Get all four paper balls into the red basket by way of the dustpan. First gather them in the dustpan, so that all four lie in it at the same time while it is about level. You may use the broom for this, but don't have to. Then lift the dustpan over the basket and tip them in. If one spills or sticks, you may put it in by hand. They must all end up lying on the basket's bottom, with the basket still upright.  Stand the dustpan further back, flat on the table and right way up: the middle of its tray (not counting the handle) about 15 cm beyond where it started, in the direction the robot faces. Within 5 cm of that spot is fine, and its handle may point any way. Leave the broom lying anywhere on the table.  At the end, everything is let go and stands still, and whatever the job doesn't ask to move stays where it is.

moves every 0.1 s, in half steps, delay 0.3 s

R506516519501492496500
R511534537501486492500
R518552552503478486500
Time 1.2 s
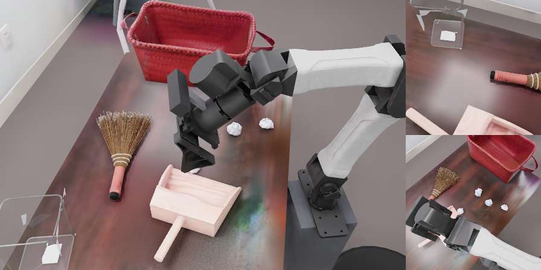C547 R487654378427567491487498599074

R527572553502470482500
R528578541501466479500
R532586538502464475500
R531592540502462475500
R529596539501464473500
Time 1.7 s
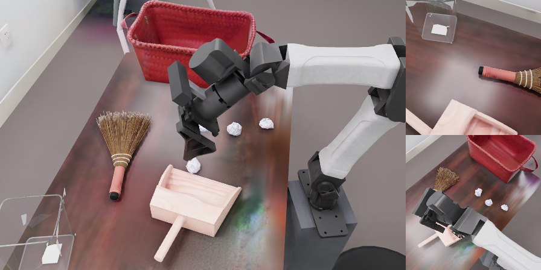C547 R488657389429569488481497598074

R530598542501464473500
R530596544502464475500
R530590542501466477500
R532592542501466477500
R532590542501466479500
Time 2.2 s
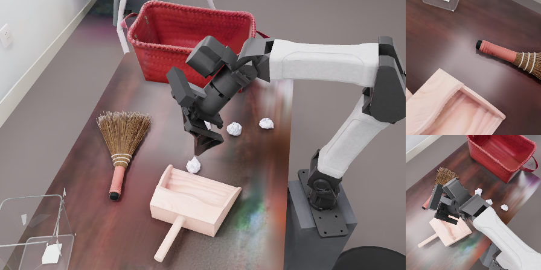C547 R492667400439577479465497594074

R530586544500466481500
R524564523499474485500
R520554517500478487500
R516548516499480489500
R518550521497484489500
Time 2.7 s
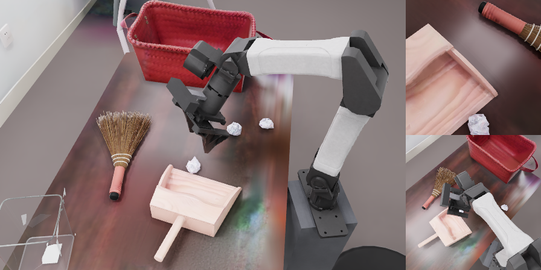C547 R496679411451583473451499587074

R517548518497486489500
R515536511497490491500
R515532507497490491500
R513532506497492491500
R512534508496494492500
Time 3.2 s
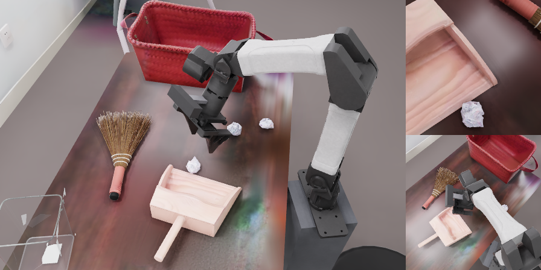C547 R498685416457585470442499581074

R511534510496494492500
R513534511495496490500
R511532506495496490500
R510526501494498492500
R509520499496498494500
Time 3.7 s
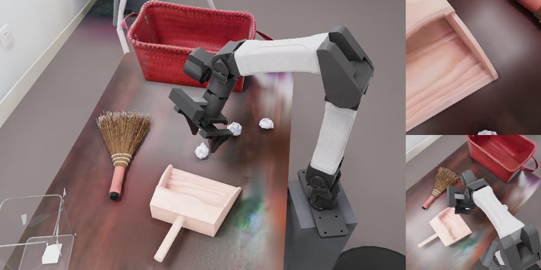C547 R499688418460586469437499578074

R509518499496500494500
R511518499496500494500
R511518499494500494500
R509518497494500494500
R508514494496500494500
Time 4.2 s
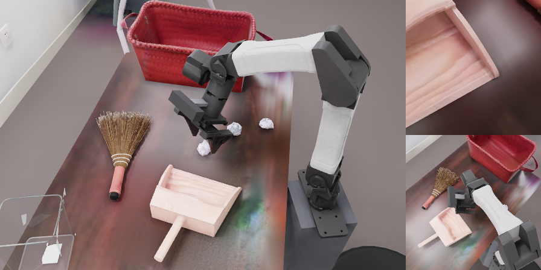C547 R499689419461587469436499577074

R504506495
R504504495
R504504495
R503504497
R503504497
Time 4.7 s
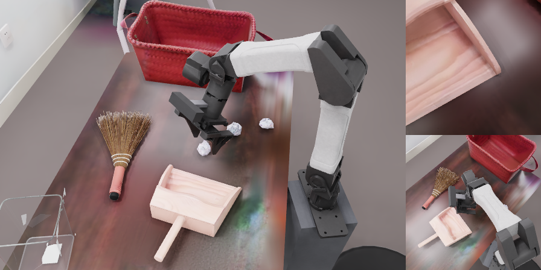C547 R500691419463587467436502577074

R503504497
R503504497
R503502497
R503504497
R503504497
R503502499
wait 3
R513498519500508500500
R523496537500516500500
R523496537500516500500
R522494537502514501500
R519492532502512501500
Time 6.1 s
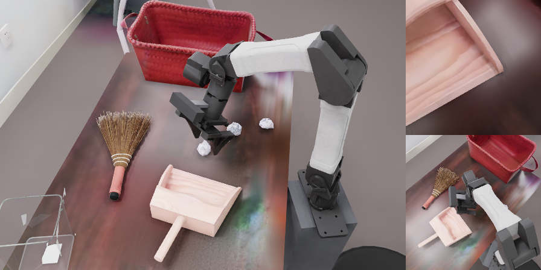C547 R500691419464587467437503577074

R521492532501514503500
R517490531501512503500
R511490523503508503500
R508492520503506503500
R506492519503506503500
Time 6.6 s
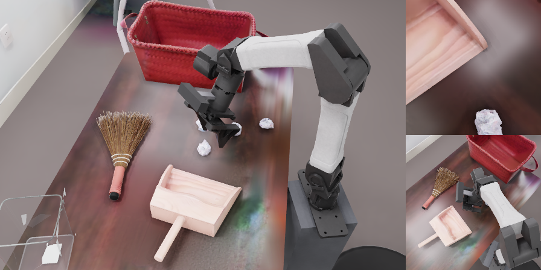C547 R505692426461587470446504584074

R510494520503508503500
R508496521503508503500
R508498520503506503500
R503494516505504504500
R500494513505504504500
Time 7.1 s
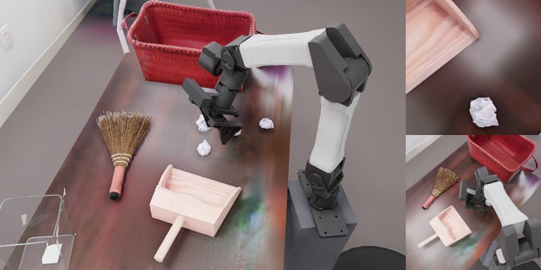C547 R507692429460587472450505586074

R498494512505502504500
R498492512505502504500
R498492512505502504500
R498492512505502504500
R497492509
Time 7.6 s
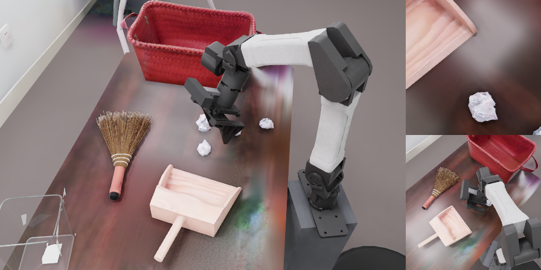C547 R508692430460587472452505587074

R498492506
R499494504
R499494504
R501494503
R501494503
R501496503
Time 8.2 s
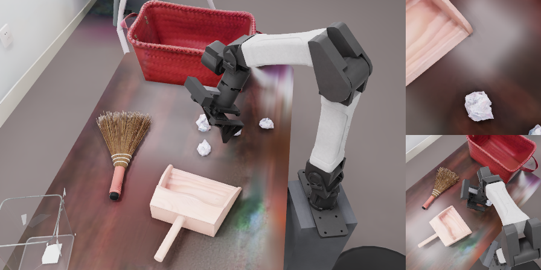C547 R508692431459587473452504588074

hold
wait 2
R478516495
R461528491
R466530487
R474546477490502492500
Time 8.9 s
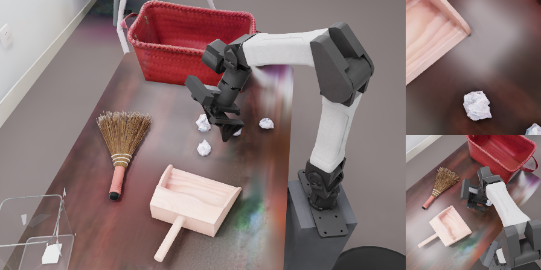C547 R508692432458587475452502588074

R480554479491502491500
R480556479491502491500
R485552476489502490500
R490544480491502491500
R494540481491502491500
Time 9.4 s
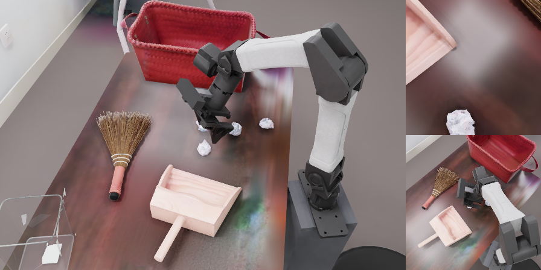C547 R501695432454586478452497588074

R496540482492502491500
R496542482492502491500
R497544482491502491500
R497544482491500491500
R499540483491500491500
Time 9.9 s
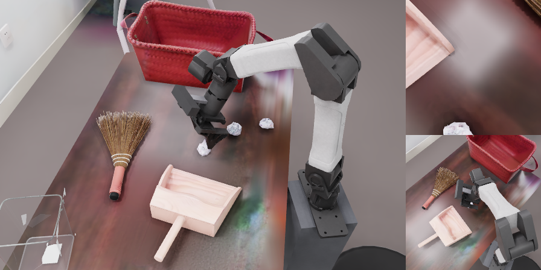C547 R498699431454586478452497588074

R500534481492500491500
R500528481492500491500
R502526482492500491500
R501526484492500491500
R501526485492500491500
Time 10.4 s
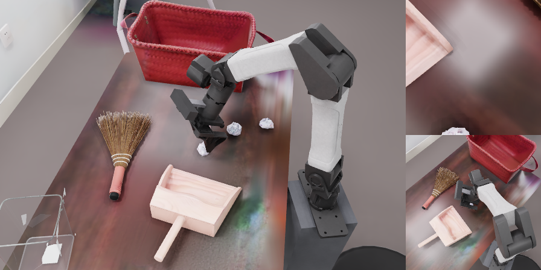C547 R497702431455586477452498588074

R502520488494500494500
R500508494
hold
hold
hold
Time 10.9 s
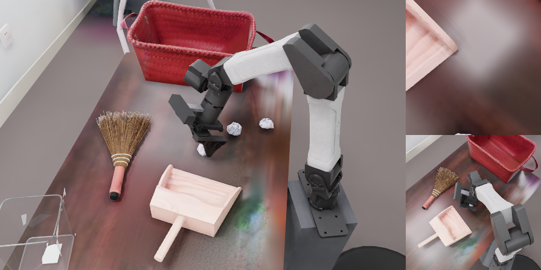C547 R498705429458587475452502588074

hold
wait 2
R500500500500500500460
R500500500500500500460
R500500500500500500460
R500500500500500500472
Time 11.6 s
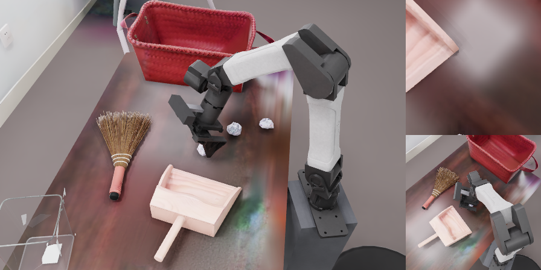C547 R498705429458587475452503588067

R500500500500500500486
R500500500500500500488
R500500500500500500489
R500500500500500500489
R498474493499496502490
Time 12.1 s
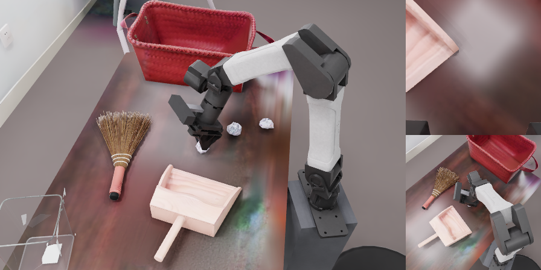C547 R498705429458587475452503588022

R496446488499494504490
R478428470498480512490
R456410460500468525490
R446416446499460534490
R446428440496456537490
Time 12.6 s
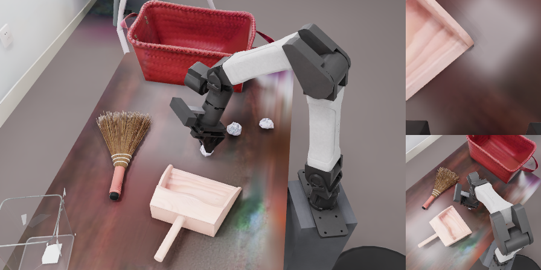C547 R501704426464588470452510587021

R449446437492454535490
R451454433491454535490
R449458432489452534490
R452464429487452532490
R450474429485452531490
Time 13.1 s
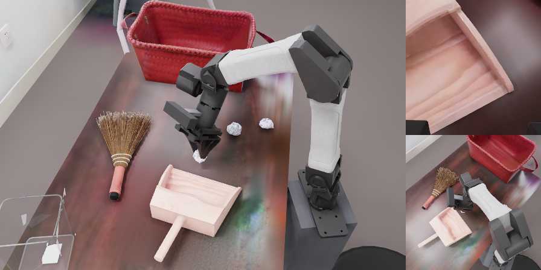C547 R496697413465582456432510573021

R453486432485456527490
R463488452489468522490
R466494463491476520490
R467498472492480518490
R472504472493482515490
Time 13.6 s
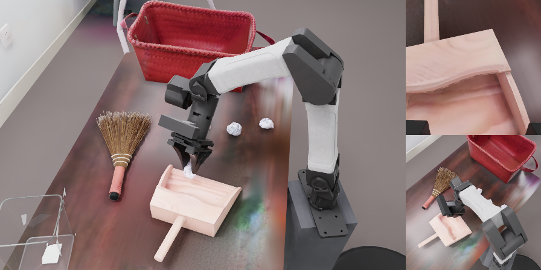C547 R490696399470573439414507550021

R470504477495484515490
R471494486497490516490
R473494491497494514490
R477498494500496513490
R479504493499496510490
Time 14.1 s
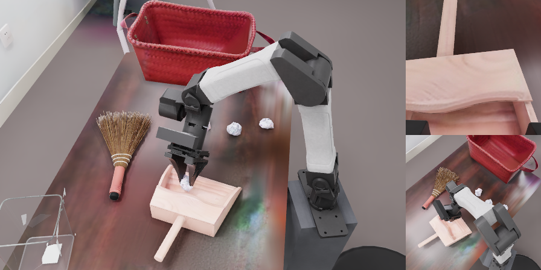C547 R489699393475569432409508541021

R484508491497496508490
R489512488
R493510489
R499506491
R501504492
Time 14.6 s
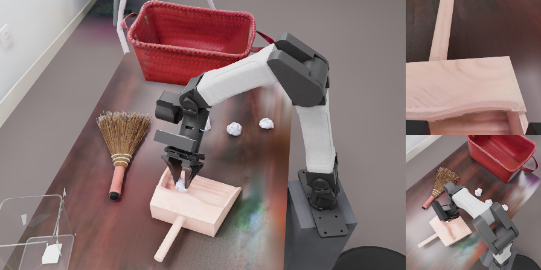C547 R485700392474568432408503539021

R500502494
R500502494
R500500494
R499500496
hold
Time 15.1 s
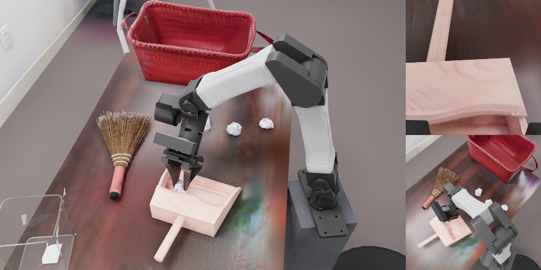C547 R485701391474568432407502538021

hold
hold
hold
hold
R500500500502500501530
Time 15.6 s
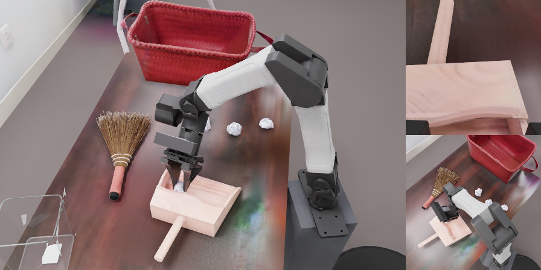C547 R485701390473567431407502538021

R500500500502500501530
R500500500501500498521
hold
hold
hold
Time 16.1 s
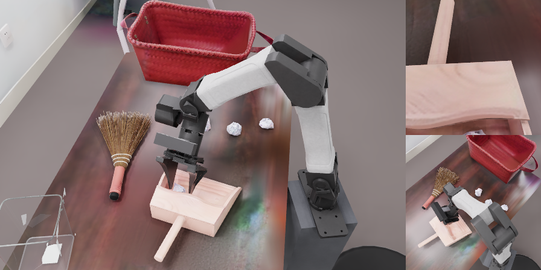C547 R485702390473567431407502538050

R503472511
R506444521
R511422548506510506500
R513408576514518515500
R527420589516528514500
R530438592521532513500
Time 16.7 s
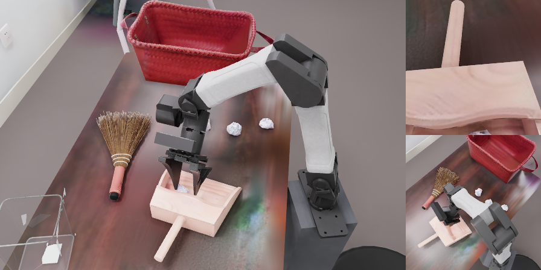C547 R488699389478567429408510538050

R530460573518526508500
R550480565515530499500
R558490566515534494500
R553490562513532494500
R550488565514532496500
